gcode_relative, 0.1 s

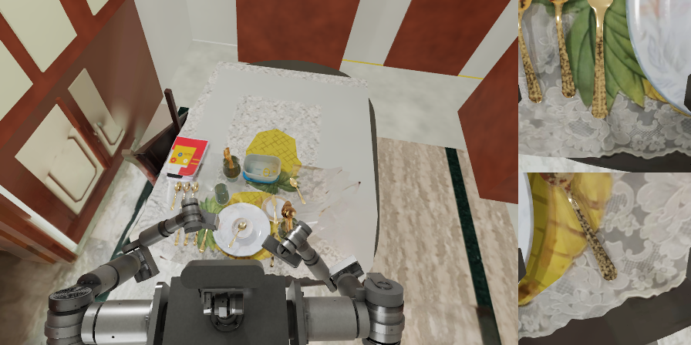R 295 -173 96, 25 0 -97, -54 -83 -14, 79. L 404 143 120, 14 -1 -99, -17 -98 -1, 80. Camera -110 -49 1316, 55 -4 -83, -2 -100 3

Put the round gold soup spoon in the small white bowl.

M2
